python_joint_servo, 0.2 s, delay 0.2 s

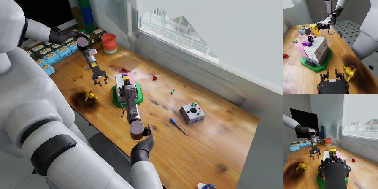R joints 15 60 -61 -112 44 -28 3, 374 -37 174, 56 83 8, 83 -56 0, 12. L joints -79 63 111 -91 -46 -11 -55, 341 156 60, -14 -76 -64, -98 18 1, 29. Camera 49 -447 735, 45 43 -78, 69 -73 0
right.servo_j([0.271, 1.040, -1.063, -1.950, 0.763, -0.480, 0.058])
right.gripper.move(0.012)
left.servo_j([-1.372, 1.098, 1.937, -1.580, -0.805, -0.195, -0.966])
left.gripper.move(0.029)

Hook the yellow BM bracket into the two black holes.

right.servo_j([0.274, 1.056, -1.063, -1.967, 0.768, -0.450, 0.063])
right.gripper.move(0.000)
